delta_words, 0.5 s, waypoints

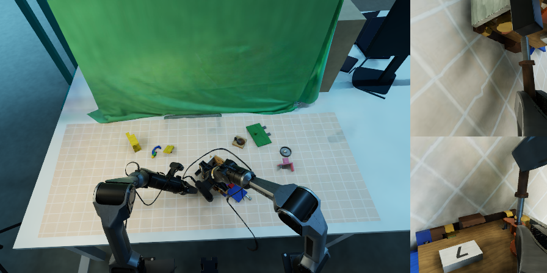R -7 952 434, -30 91 30, -66 -42 62, 6. L -66 984 399, 81 58 1, 51 -71 -49, 8. Camera 1027, -2 83 56, 100 2 0

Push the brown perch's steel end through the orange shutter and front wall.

R right 0 tipaway 0 close 6 L right 7 up 1 away 8 tipaway 0 close 8
